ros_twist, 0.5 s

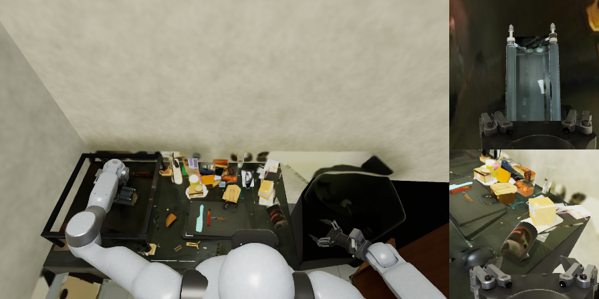R 321 -358 212, 62 49 -61, 71 -69 16, 89. L 537 635 112, 12 25 -96, 98 -16 8, 76. Camera -99 58 1276, 64 0 -77, 1 -100 0

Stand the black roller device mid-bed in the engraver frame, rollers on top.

right_twist: {linear: {x: 0.000, y: 0.000, z: 0.000}, angular: {x: 0.00, y: 0.00, z: 0.00}}
right_gripper: {position: 0.090}
left_twist: {linear: {x: -0.017, y: 0.015, z: -0.109}, angular: {x: -0.01, y: 0.11, z: 0.23}}
left_gripper: {position: 0.050}
